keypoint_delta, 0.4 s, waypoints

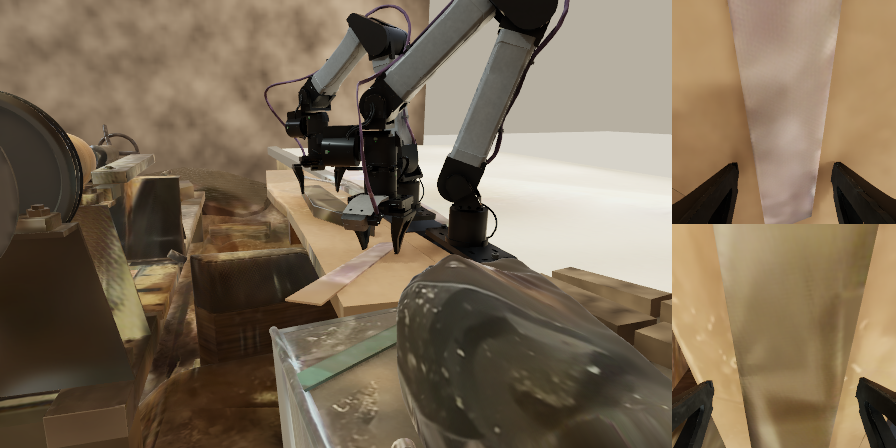R -45 203 1153, 3 100 -10, 98 -1 21, 90. L 79 233 738, 2 100 -3, -88 3 48, 57. Camera 263, 0 25 97, 100 1 0

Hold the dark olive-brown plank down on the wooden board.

R500499500499499499499501500 L500500500550498473450502527
